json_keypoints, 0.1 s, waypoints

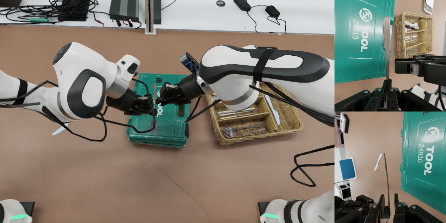R 368 -15 251, -3 71 -71, 3 -71 -71, 22. L 329 11 244, 1 -71 -71, 4 -71 71, 5. Camera -2 2 903, 45 -5 -89, 0 -100 6
{"right": {"points": [371.3, -100.0, 336.5, 367.3, -0.4, 266.4, 368.4, -30.4, 236.5]}, "left": {"points": [327.2, 96.2, 328.6, 329.4, 2.3, 252.8, 328.4, 20.1, 235.0]}}

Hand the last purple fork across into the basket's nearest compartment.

{"right": {"points": [372.1, -90.9, 330.0, 368.8, 9.0, 260.1, 370.0, -21.7, 229.6]}, "left": {"points": [327.1, 95.3, 328.5, 329.4, 3.3, 250.8, 328.6, 17.4, 236.6]}}
